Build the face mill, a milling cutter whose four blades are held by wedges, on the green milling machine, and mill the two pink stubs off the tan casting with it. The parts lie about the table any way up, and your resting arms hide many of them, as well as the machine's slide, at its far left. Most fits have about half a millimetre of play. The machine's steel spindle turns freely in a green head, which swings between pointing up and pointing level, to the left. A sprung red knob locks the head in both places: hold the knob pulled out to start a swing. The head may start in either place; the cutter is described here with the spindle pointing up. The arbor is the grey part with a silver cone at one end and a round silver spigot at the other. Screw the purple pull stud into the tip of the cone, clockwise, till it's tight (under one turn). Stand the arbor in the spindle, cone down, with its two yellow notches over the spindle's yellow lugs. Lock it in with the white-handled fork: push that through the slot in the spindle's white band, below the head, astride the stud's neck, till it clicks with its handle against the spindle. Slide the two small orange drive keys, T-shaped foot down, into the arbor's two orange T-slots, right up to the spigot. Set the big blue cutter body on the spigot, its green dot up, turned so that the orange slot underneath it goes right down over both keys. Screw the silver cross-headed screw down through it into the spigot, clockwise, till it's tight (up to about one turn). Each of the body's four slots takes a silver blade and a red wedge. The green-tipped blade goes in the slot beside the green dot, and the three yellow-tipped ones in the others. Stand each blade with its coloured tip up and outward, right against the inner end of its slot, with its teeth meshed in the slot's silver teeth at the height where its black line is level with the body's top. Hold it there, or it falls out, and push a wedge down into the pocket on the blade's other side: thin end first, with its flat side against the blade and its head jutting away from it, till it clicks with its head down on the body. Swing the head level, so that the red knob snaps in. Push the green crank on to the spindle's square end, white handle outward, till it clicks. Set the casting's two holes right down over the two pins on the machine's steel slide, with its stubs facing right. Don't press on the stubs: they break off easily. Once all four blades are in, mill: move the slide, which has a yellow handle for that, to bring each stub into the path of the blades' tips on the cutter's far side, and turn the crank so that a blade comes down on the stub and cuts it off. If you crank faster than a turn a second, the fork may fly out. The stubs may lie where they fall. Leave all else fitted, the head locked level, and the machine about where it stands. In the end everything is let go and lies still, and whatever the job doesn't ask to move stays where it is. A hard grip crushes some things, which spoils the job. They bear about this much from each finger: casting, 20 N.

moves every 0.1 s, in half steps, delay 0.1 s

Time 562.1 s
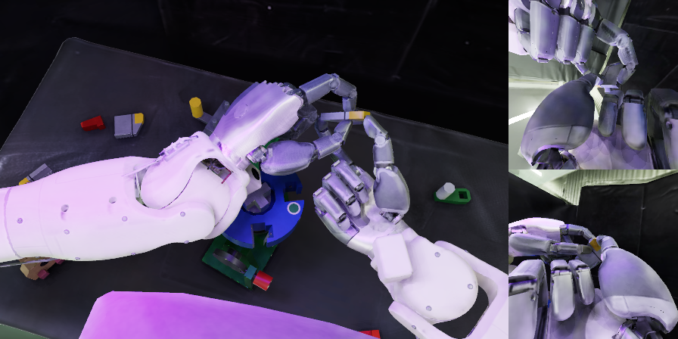C566 R530612314467428561570438464063e608603216 L530610317596525509503456590007e406607275

hold
hold
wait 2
R505508493
R509518486
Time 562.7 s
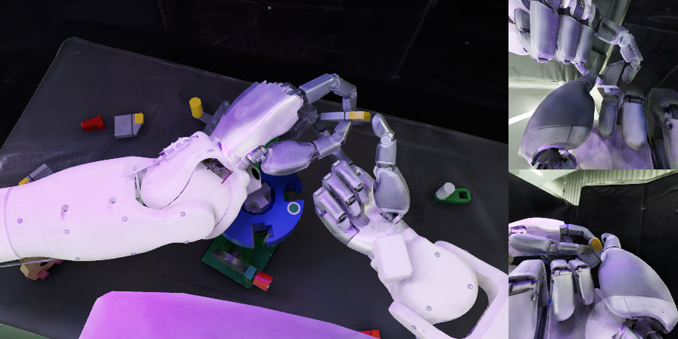C566 R530612314467428561570438464073e608603216 L530610317596525509503456590007e406607275

R511522483
R509520484
R509520484
R506512490 L487500499501502504496
